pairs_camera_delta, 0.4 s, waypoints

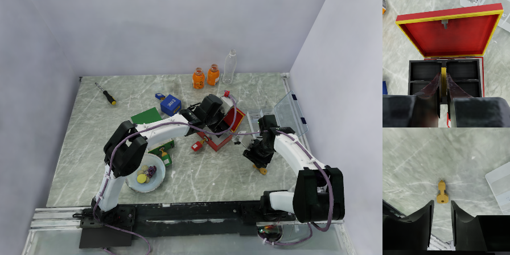R 282 145 959, -17 41 89, 48 -76 44, 26. L 112 -37 994, 53 -20 82, 66 71 -26, 7. Camera 952, 0 -52 -85

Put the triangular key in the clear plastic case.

R: position x=-8 y=-3 z=+1 rotation rx=+1.2 ry=-3.4 rz=+0.7 grip=+1 | L: position x=-1 y=+6 z=+4 rotation rx=-0.2 ry=-1.2 rz=+0.7 grip=-7
